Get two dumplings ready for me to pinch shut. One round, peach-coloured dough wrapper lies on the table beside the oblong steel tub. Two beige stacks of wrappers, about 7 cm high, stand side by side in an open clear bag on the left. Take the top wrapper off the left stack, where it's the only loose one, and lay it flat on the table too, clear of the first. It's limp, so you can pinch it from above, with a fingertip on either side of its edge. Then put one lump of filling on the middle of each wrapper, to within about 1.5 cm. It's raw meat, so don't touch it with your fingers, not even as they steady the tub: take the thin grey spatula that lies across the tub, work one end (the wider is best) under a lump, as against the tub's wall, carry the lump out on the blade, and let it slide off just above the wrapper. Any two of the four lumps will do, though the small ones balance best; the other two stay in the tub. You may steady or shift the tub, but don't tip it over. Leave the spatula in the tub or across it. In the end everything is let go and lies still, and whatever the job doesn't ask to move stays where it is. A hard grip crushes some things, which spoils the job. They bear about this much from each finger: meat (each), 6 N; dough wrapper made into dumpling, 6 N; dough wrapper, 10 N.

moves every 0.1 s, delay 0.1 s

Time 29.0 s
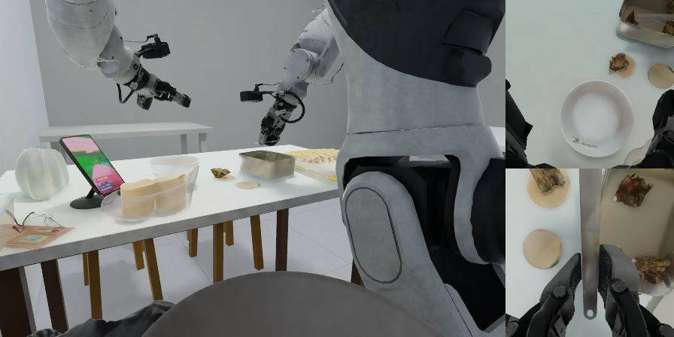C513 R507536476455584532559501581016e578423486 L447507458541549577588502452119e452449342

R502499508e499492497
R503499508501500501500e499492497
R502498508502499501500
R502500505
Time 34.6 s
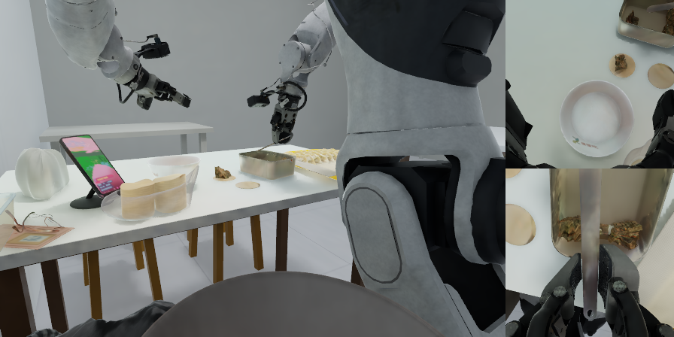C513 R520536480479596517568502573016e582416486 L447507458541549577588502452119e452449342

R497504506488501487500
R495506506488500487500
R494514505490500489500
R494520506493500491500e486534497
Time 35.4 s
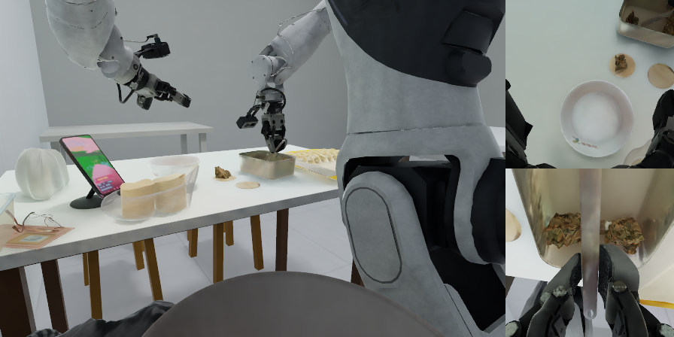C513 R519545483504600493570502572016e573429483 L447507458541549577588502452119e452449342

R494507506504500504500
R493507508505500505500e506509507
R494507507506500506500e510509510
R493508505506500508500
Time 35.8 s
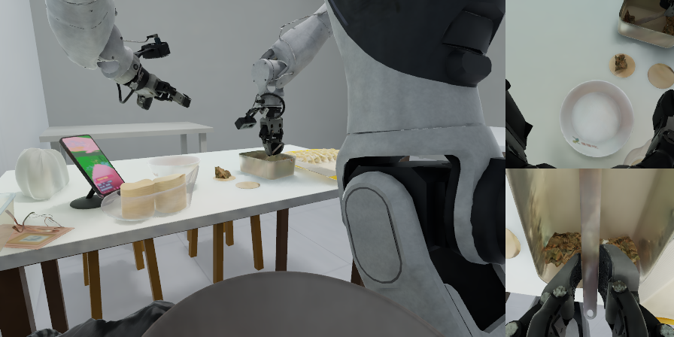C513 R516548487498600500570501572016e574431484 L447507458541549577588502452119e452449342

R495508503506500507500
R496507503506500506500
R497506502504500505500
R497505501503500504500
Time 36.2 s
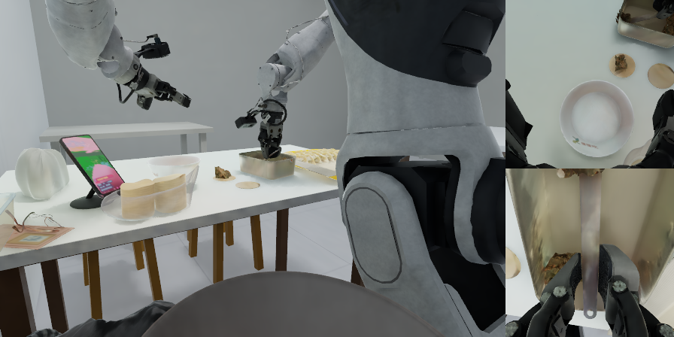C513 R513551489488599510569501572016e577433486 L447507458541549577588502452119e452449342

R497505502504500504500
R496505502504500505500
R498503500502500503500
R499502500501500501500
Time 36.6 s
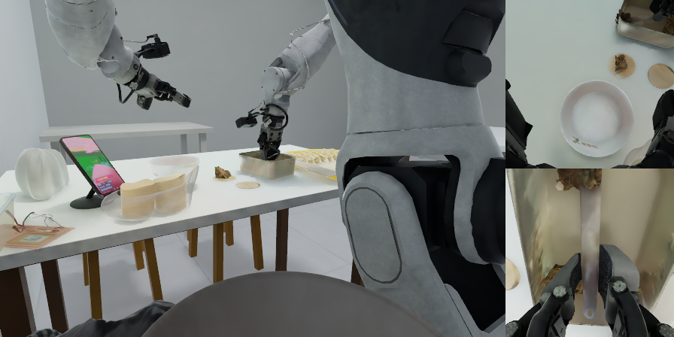C513 R512552491482597515569502572016e578435487 L447507458541549577588502452119e452449342

R498502500502500501500
R499501500
hold
hold
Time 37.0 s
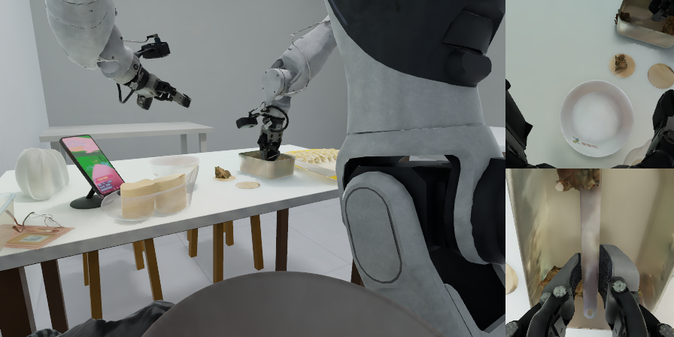C513 R512553491481597517569501572016e578435487 L447507458541549577588502452119e452449342

hold
hold
R500500501500494501500
R501501503500488501500
R505501506501486500500
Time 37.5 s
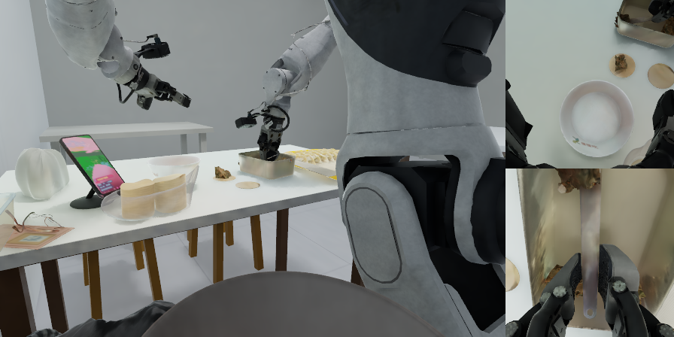C513 R511553491479597515565502576016e579435488 L447507458541549577588502452119e452449342

R505501507501486500500
R504501507501487500500
R504501508501487500500
R504500507501487500500
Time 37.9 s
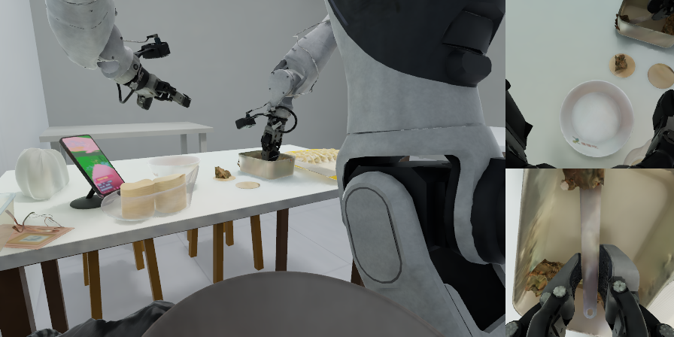C513 R512553492475596511548502588016e579432488 L447507458541549577588502452119e452449342

R503500507501487500500
R503500507501487500500e506500504
R503501508501487500500e506502505
R502501507500488501500
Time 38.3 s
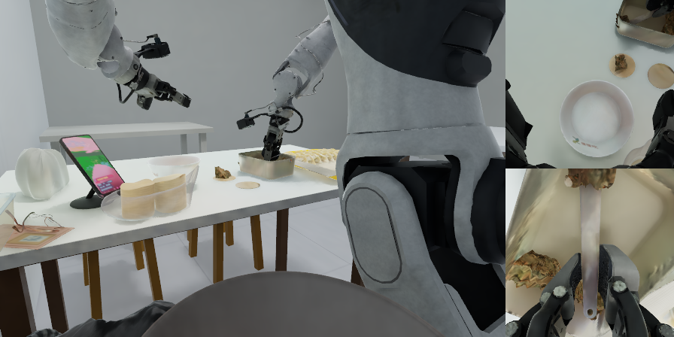C513 R512553494473596507529501596016e580431488 L447507458541549577588502452119e452449342

R502501506500488500500
R502500506500493500500
R501500505
R501500502
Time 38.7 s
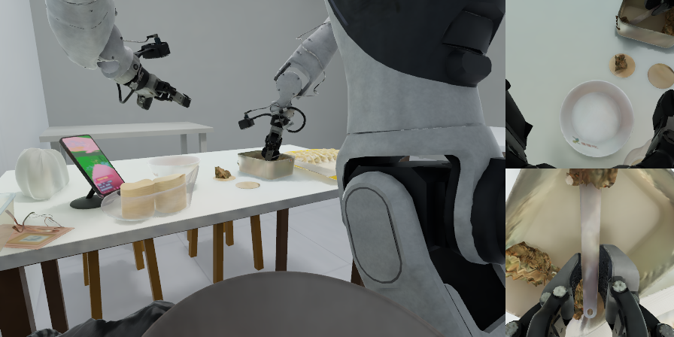C513 R513554496472596503517502599016e581431489 L447507458541549577588502452119e452449342

R501500502
R501500502
R501500502
hold
hold
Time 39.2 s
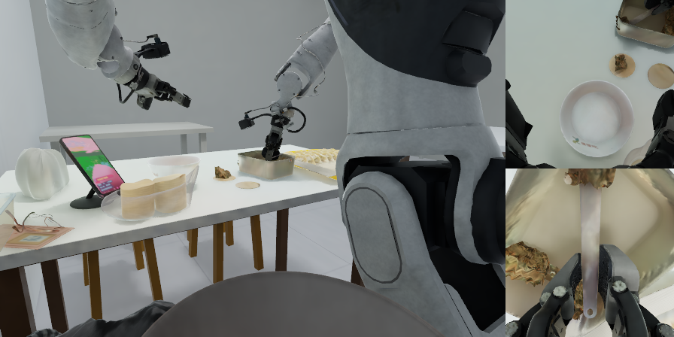C513 R513554496472596503517502599016e582431490 L447507458541549577588502452119e452449342

hold
R501497500501500505500
R501495500502500511500
R504494500502500513500
R505493499502500513500
R505492498502500513500
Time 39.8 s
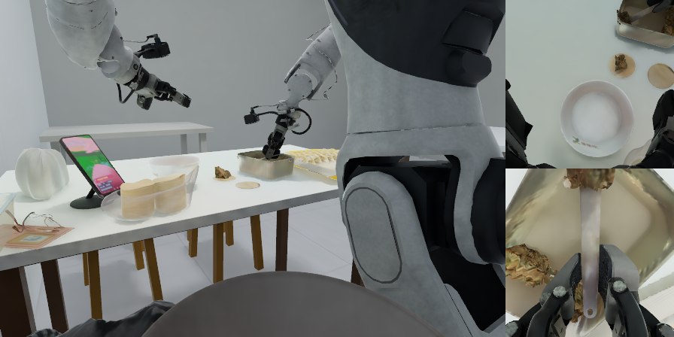C513 R512551497457590506516501599016e587429493 L447507458541549577588502452119e452449342

R505493497502500513500
R505492497502501512500
R505491497502502511500
R504490495501503507500e517503507
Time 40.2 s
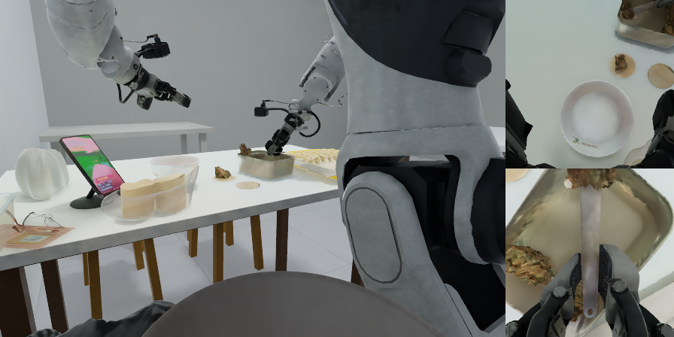C513 R513547497440580510517501599016e594429496 L447507458541549577588502452119e452449342

R504489495500503504500e515500505
R500489494499502503500
R500490496500502502500
R499493498
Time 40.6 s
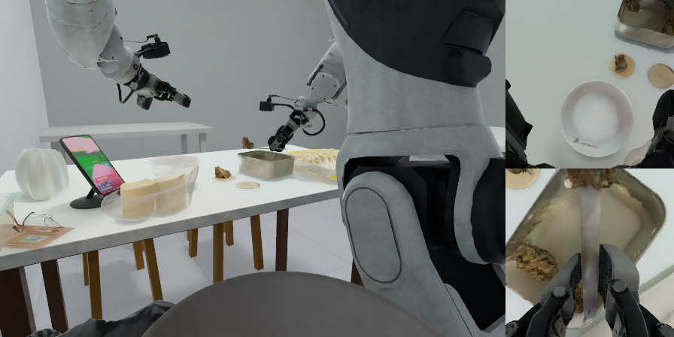C513 R514543495436576513520501598016e599429498 L447507458541549577588502452119e452449342

R499497498
hold
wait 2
R500499491
R502500482
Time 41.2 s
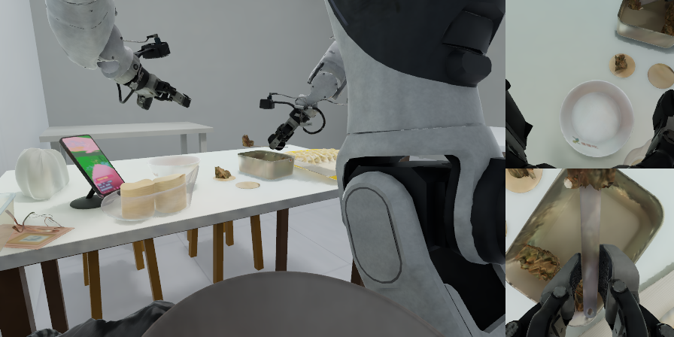C513 R514542495436576514521500598016e600428498 L447507458541549577588502452119e452449342

R503500470499500500500
R503501462
R502501468
R502501468499500500500e499513501
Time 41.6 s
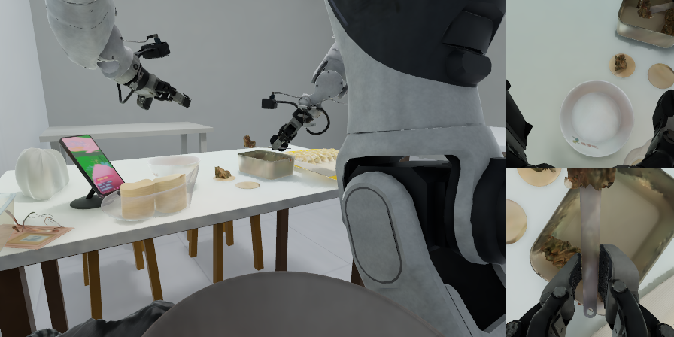C513 R516542485436576514522501598016e599430498 L447507458541549577588502452119e452449342

R503501466e499516501
R503501468
R503501470
R503501466500501500500
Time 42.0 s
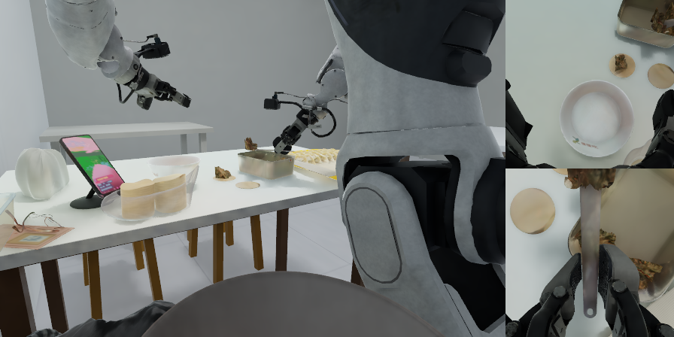C513 R517542474436575515523500597016e598434498 L447507458541549577588502452119e452449342

R502501467
R503502466
R503500466
R503501468
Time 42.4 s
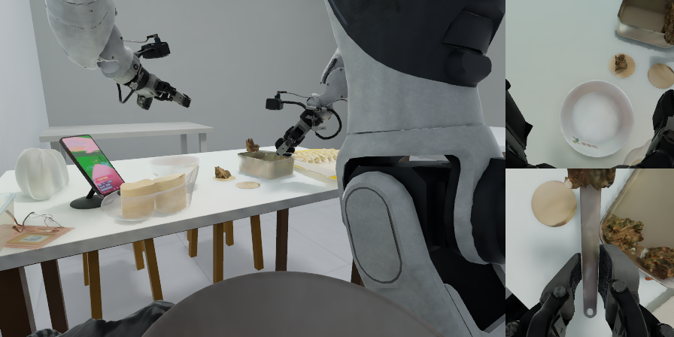C513 R518541463436575517525499597016e595439497 L447507458541549577588502452119e452449342

R502506471498500499500
R502510472499501498500e481513490
R502521476498500496500e477510487
R501529489498499495500
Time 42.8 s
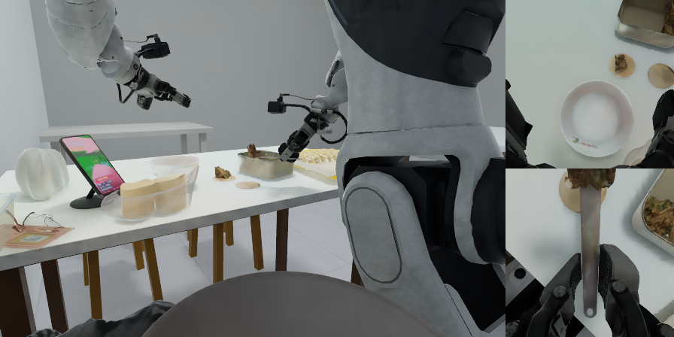C513 R519544452438577515526501597016e590445494 L447507458541549577588502452119e452449342

R501533498498500493500
R501533499498499492500
R499520499498499489500e478490487
R499509501497500487500e476479487
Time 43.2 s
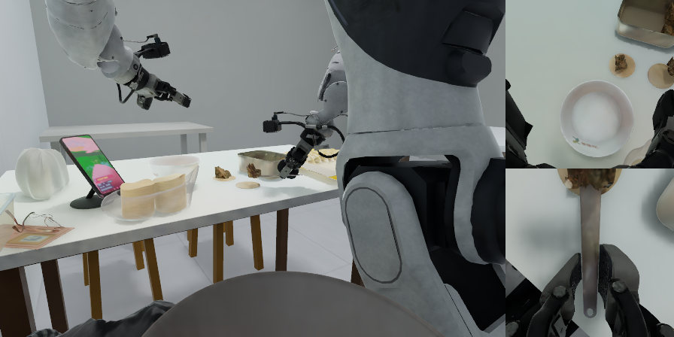C513 R520556450447584512526502597016e584447490 L447507458541549577588502452119e452449342

R493495502498499489500
R494491504499499489500
R494490501498499490500
R495490501498500491500
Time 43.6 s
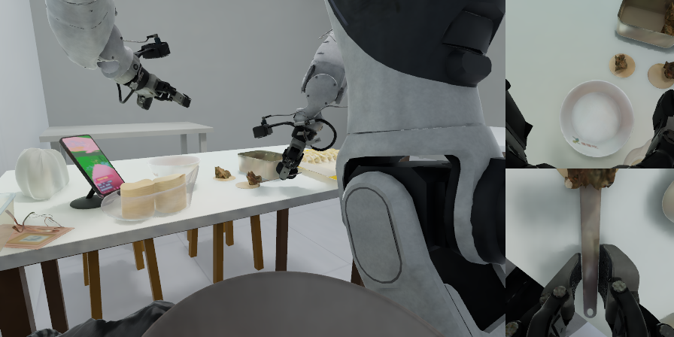C513 R520556450463592508525502597016e577439486 L447507458541549577588502452119e452449342

R502492499499500494500
R507494497499500497500
R513497495499500496500
R513497496499500496500
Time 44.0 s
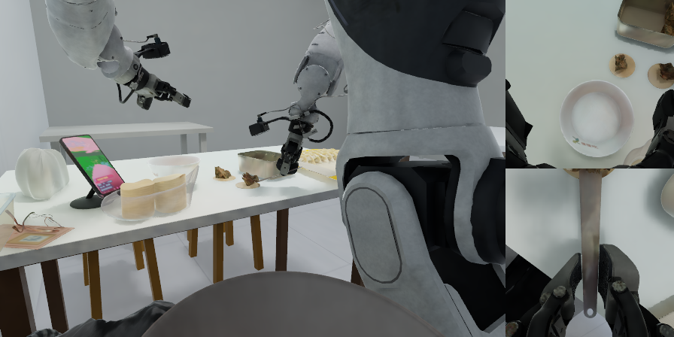C513 R522554450471595506526501597016e576434485 L447507458541549577588502452119e452449342

R512488496500499500500
R513479497500500503500
R510467501501499508500
R507460505503498511500e521470510
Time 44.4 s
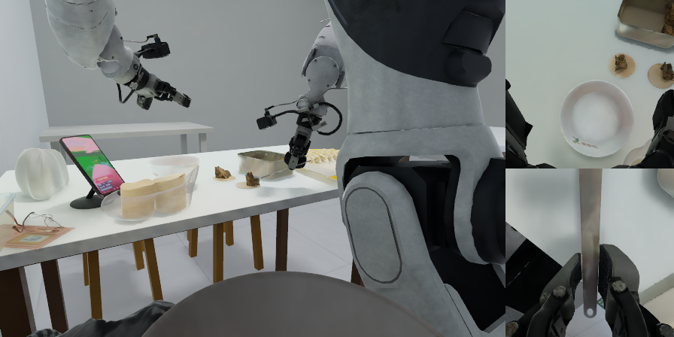C513 R527548449469595506525502597016e579430487 L447507458541549577588502452119e452449342

R499472518502495510500e517469505
R493488530501493508500
R495497532502496504500
R494499532502496503500
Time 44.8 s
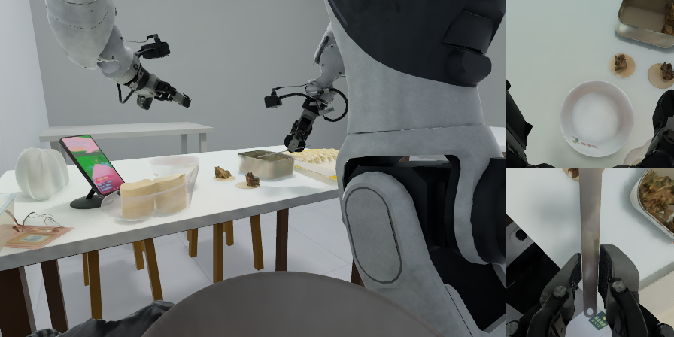C513 R525538456456590505518503598016e586420490 L447507458541549577588502452119e452449342

R490499533501493505500
R491500536502495505500
R492501536502495504500
R491501536502493505500
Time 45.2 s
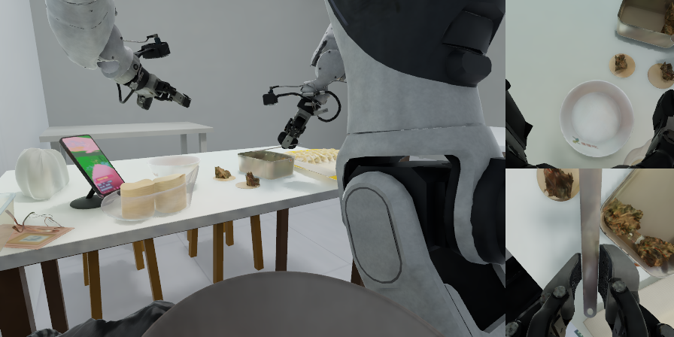C513 R521538467450586501509504600016e590417492 L447507458541549577588502452119e452449342

R492500536502495504500e515504508
R493501532501496504500e514506509
R493501525500496504500
R495501522501497503500
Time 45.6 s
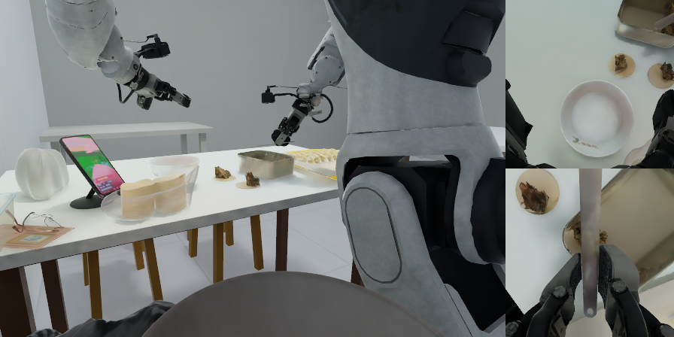C513 R517537479444583498500503600016e595417494 L447507458541549577588502452119e452449342

R496501518501497502500
R497502513
R498502511501498501500
R499502509e505505504
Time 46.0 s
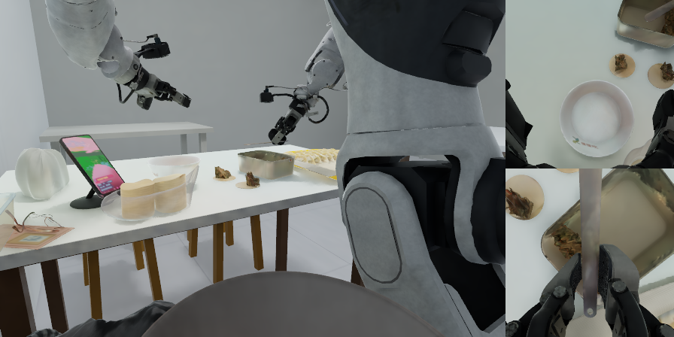C513 R515537485442581497496502600016e596418494 L447507458541549577588502452119e452449342

R499502509500499501500e506505504
R498501507
R497500507500498501500
R498501508
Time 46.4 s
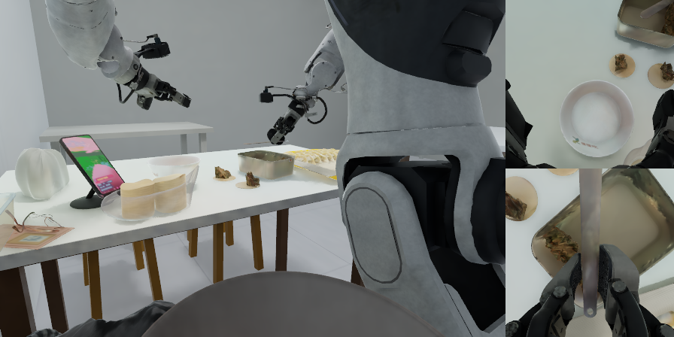C513 R514537488440580495494501600016e597419495 L447507458541549577588502452119e452449342

R500502507
R501502503
R501502501
R501501501
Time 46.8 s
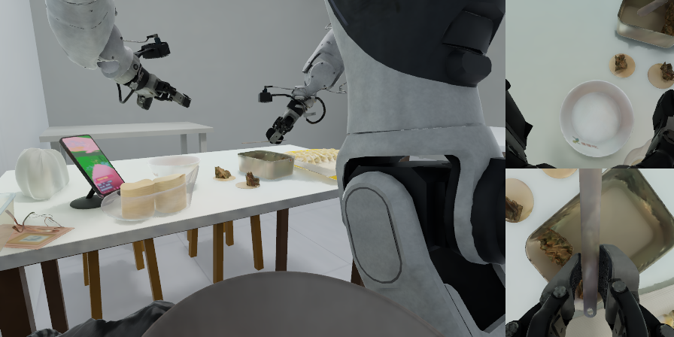C513 R513537490440580495493501600016e597419495 L447507458541549577588502452119e452449342

R501501501
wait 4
R505501489500501499500
R509501477500503497500
R512500466499503495500
R511498462499503495500
R511498461499504495500e499502500
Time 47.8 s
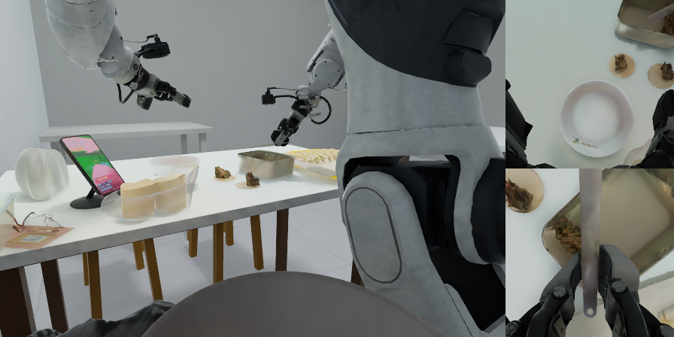C513 R518538482445583498498501600016e596418495 L447507458541549577588502452119e452449342

R507498472499502497500e501504502
R508499472498502497500
R511500470500504495500
R513500460499504494500
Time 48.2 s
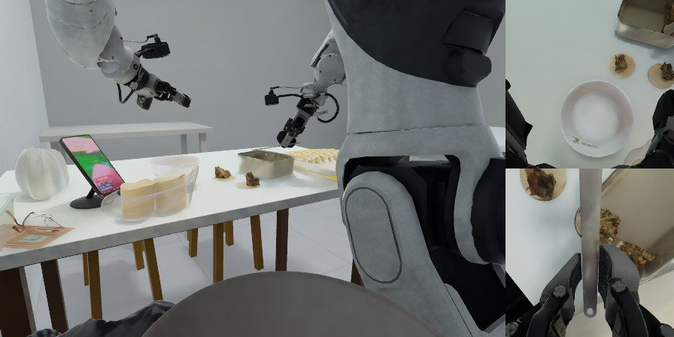C513 R522538472450586501504501600016e596419495 L447507458541549577588502452119e452449342

R508499470499502496500e496508500
R508502471499502496500e495512501
R509505468499504494500
R510505465498503494500
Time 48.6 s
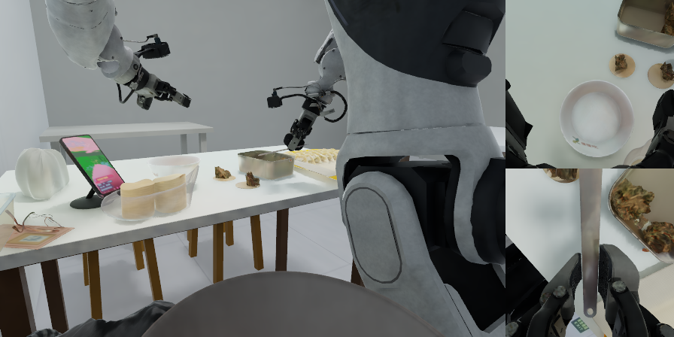C513 R527539461456590504510500599016e592422494 L447507458541549577588502452119e452449342

R503517478497501491500
R499530490497500487500
R493528498499500489500
R492522499500500492500
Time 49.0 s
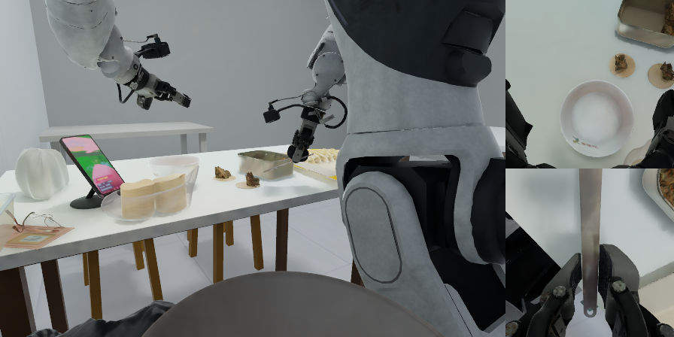C513 R528547453470595502512502599016e585428491 L447507458541549577588502452119e452449342

R491515500500500496500
R491510500
R493506500
R494505499
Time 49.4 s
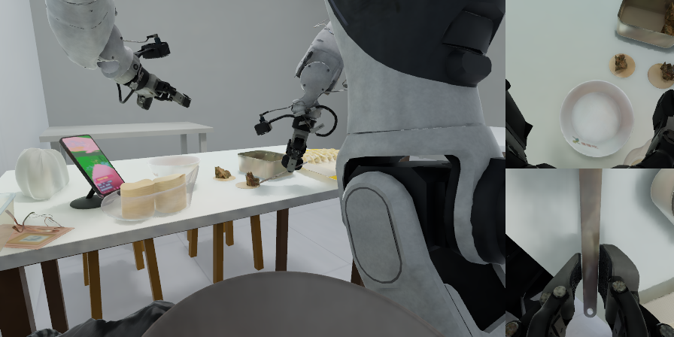C513 R525553454475597502512502599016e579431488 L447507458541549577588502452119e452449342

R493503499
R491501499
R490500500
R489499499
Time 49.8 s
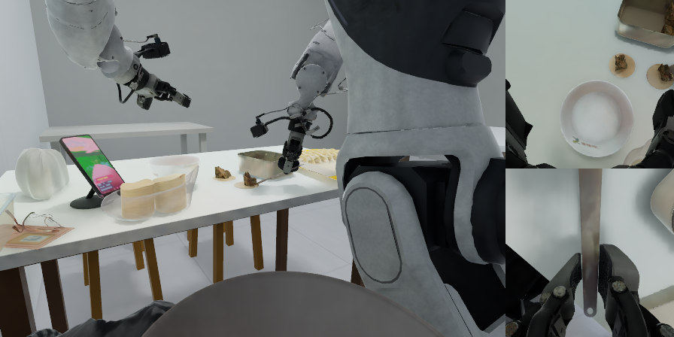C513 R523554454476597502512501599016e578433487 L447507458541549577588502452119e452449342

R499498498
R508498497e508503507
R514490497500500503500e516498512
R515483497500500505500
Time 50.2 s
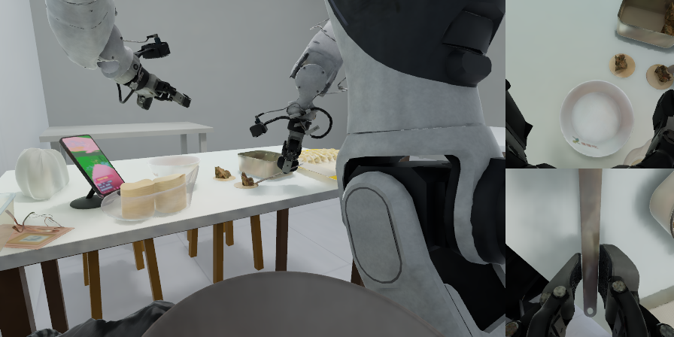C513 R523553454475597502512501599016e579432488 L447507458541549577588502452119e452449342

R514469498501499510500
R512458501501499514500
R504466513500498512500
R495480527501496510500
